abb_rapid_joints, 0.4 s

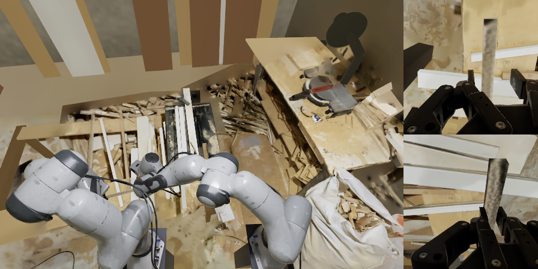R joints 57 57 8 -88 25 159 -66, 316 385 188, -10 38 -92, -97 -25 0, 17. L joints 64 19 -12 -156 35 173 94, 271 565 213, 0 0 -100, 97 25 0, 49. Camera -144 38 1461, 54 -2 -84, -4 -100 0
T_ROB_R: MoveAbsJ [56.7,57.1,8.3,-87.7,25.2,159.3,-65.7], vmax, fine, tool0;
T_ROB_R: g_MoveTo 17.4;
T_ROB_L: MoveAbsJ [64.0,18.7,-12.2,-155.7,35.5,173.0,93.8], vmax, fine, tool0;
T_ROB_L: g_MoveTo 49.1;

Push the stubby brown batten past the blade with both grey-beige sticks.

T_ROB_R: MoveAbsJ [55.0,51.0,9.2,-96.5,27.5,163.0,-65.3], vmax, fine, tool0;
T_ROB_R: g_MoveTo 0.0;
T_ROB_L: MoveAbsJ [79.8,17.0,-23.2,-155.0,21.9,169.9,103.7], vmax, fine, tool0;
T_ROB_L: g_MoveTo 87.6;
